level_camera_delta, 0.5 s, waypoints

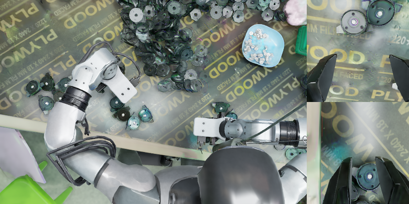R 284 818 -9, -33 94 3, 11 1 99, 27. L 7 802 125, 11 99 -11, -74 1 -67, 67. Camera 874, 16 98 8, 99 -16 0

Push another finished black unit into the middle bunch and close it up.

R500500500500500500501 L499536494500505502501
